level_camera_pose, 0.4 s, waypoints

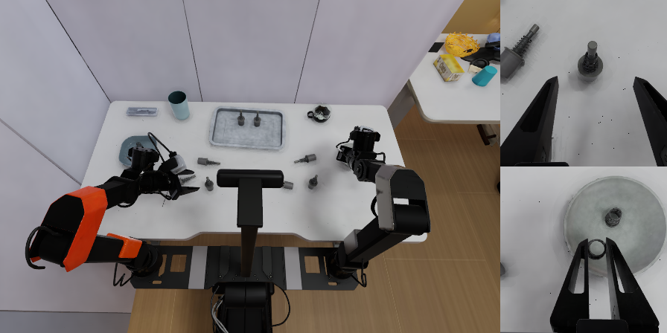R 375 791 509, 22 70 68, 95 1 -32, 14. L -169 773 384, 74 59 32, 41 -1 -91, 59. Camera 873, 2 87 49, 100 -2 0
R594698377522570568595501468014 L458693346574559532541499409059

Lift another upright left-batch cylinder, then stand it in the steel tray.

R595700381521570568595501469000 L461702348574559533541500409053
